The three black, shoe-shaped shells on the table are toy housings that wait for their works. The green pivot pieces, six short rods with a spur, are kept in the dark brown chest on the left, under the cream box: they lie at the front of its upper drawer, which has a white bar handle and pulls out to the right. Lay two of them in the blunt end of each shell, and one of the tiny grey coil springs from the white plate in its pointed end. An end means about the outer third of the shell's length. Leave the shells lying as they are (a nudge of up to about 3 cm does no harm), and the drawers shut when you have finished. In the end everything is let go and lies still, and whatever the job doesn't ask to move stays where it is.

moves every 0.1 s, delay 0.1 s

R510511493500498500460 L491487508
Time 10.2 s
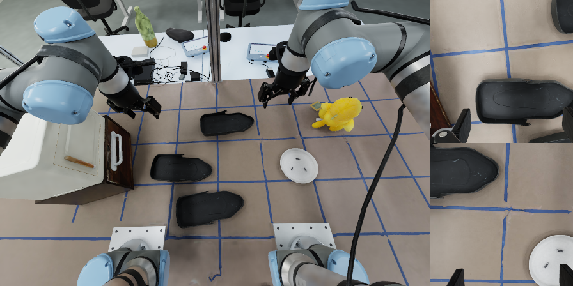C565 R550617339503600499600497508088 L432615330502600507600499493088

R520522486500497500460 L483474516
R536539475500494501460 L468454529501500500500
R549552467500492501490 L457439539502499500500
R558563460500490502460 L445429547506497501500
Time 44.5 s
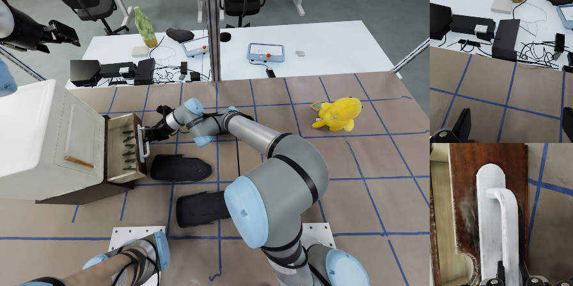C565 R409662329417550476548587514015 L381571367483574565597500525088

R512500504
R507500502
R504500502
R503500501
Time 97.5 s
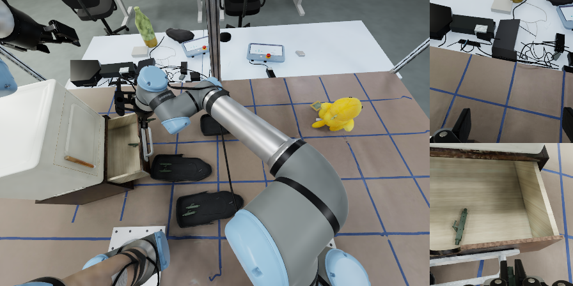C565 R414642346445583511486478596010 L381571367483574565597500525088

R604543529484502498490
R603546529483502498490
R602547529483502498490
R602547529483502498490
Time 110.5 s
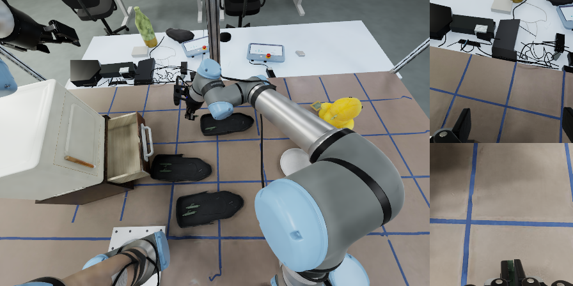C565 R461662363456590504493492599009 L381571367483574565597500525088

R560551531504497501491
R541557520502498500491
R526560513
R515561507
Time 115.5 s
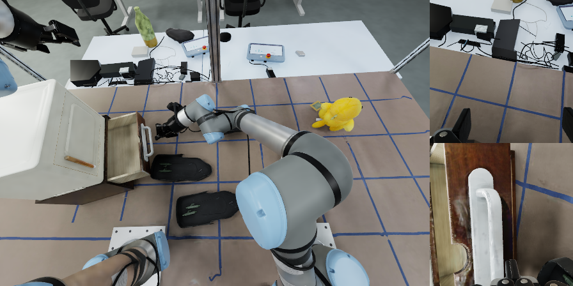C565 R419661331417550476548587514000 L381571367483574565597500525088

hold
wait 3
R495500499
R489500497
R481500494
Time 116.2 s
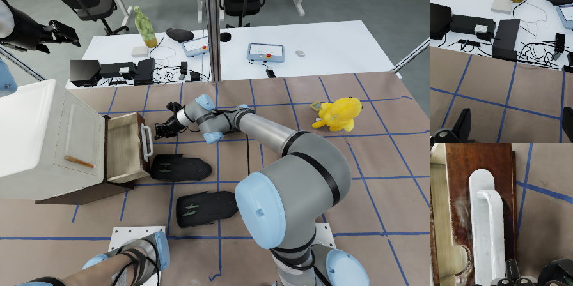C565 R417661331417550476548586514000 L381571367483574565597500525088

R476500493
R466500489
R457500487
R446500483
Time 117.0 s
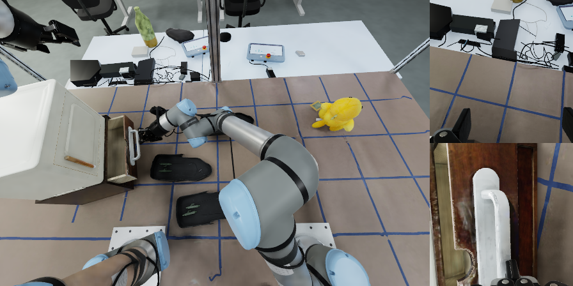C565 R394661324417550476548586514000 L381571367483574565597500525088

R449500484
R461500487
R470500490
R478500493
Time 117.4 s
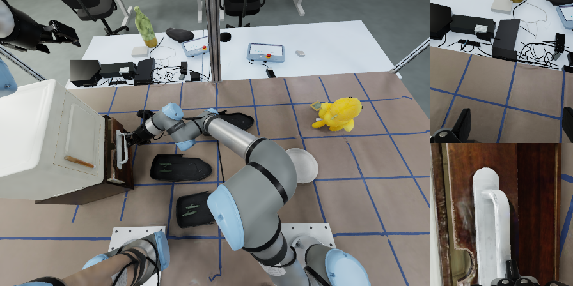C565 R384661321417550476548586514000 L381571367483574565597500525088

R483500494
R488500496
R493500497
R496500498
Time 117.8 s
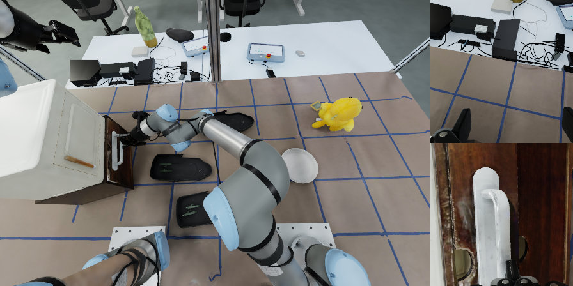C565 R380661320417550476548586514000 L381571367483574565597500525088

R498500499
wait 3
R515499503
R531499507
R557494512501500496540
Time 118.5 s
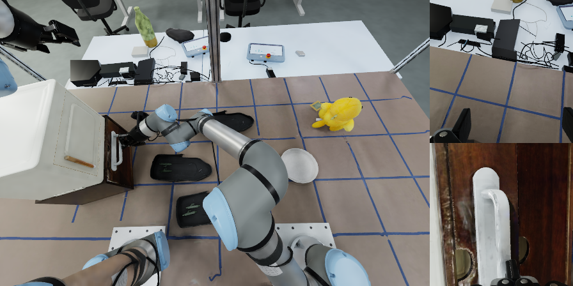C565 R381661320417550476548586514000 L381571367483574565597500525088

R579488517502500494540
R594483517503500490540
R604479517504500487540
R608477516505500486540
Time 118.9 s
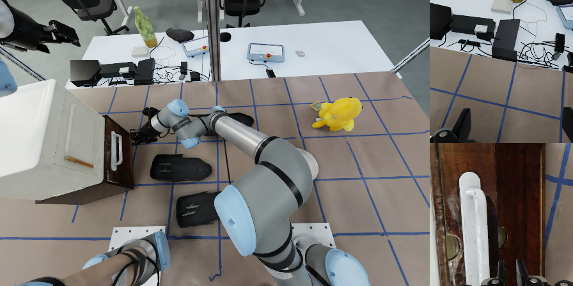C565 R403658325421557477555582515034 L381571367483574565597500525088

R611475515505500485540
R612475514505500484540
R613474514505500484540
R613474514505500484536
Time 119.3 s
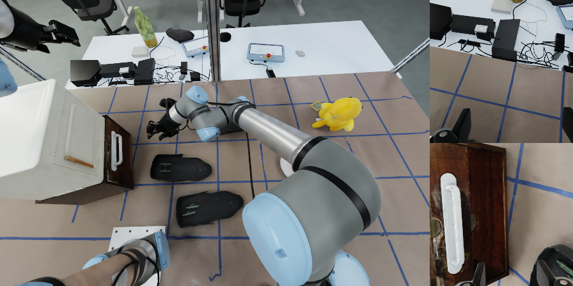C565 R427653329428566479564575518066 L381571367483574565597500525088

R613474514505500484522
R613474514504500483509
R613475513504500483507
R613475513504500483500
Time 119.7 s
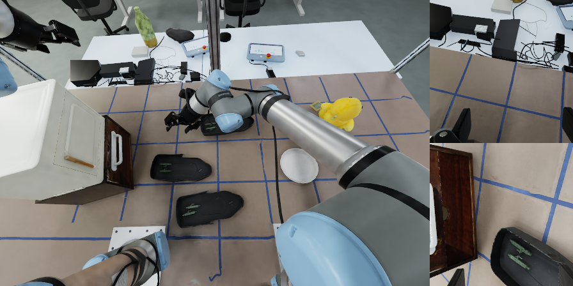C565 R457646333439578483575563521088 L381571367483574565597500525088

R613474513504500484500
R613474514505500484500
R613474514505499484500
R612474514505499484500
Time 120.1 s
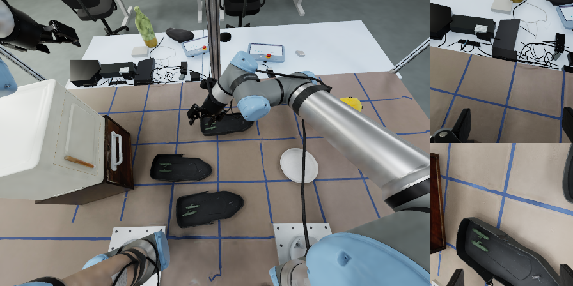C565 R484640337451586486583551524088 L381571367483574565597500525088

R612474514505500484500
R612473514505500484500
R612472515505500483500
R606474514504500484500
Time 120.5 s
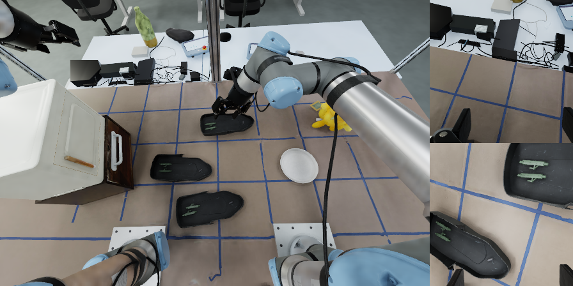C565 R508635340461592489588540525088 L381571367483574565597500525088

R600475513504500485500
R580480510503500488500
R563484507503500491500
R541489504502500494500
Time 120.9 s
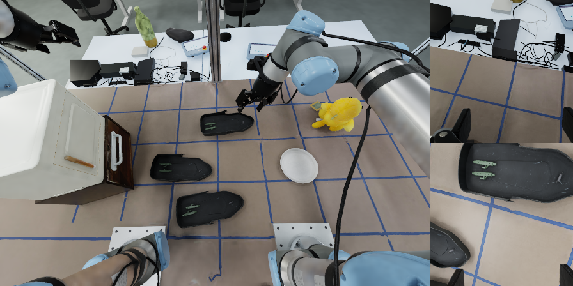C565 R530629343472596492592529526088 L381571367483574565597500525088

R524493502501500497500
R513496501
R506497500
R503498500
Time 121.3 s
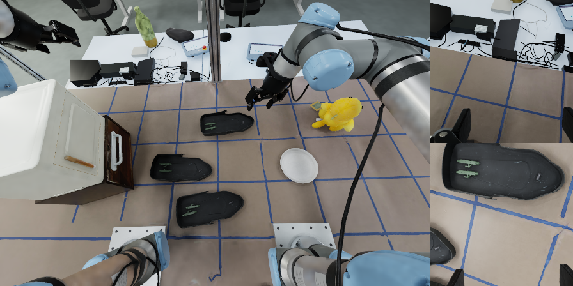C565 R536628344475597492593526527088 L381571367483574565597500525088

R502498500
hold
hold
hold
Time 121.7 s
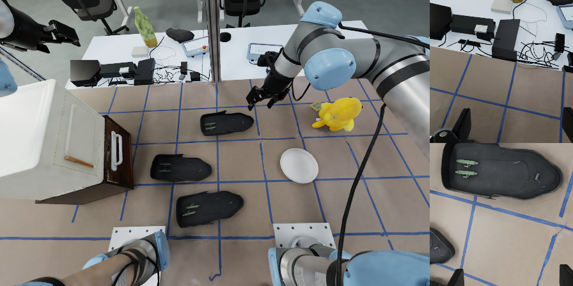C565 R536628344475597492593526527088 L381571367483574565597500525088

hold
hold
hold
hold
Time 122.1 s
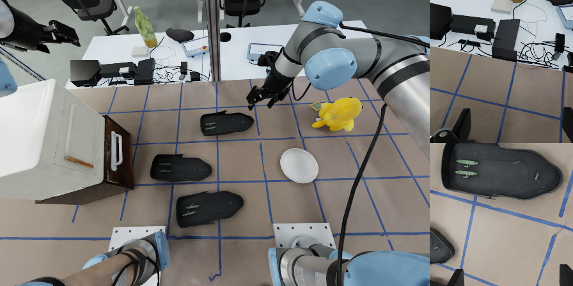C565 R536627344475597492593526527088 L381571367483574565597500525088

hold
hold
hold
hold
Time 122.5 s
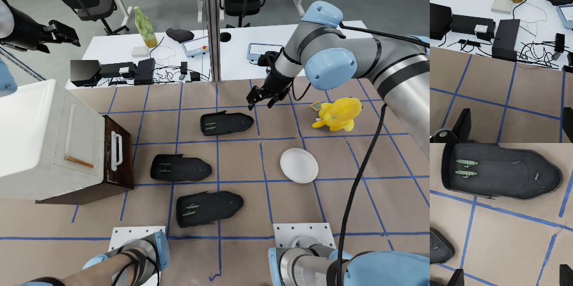C565 R536627344475597492593526527088 L381571367483574565597500525088

hold
hold
hold
hold
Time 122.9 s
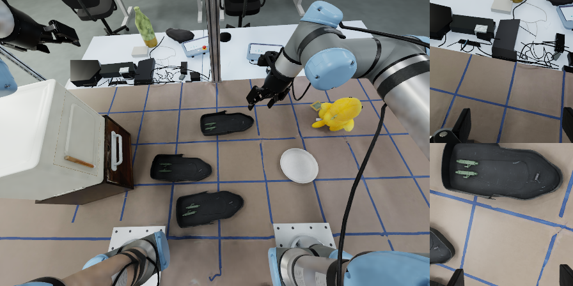C565 R536627344475597493593526527088 L381571367483574565597500525088

done
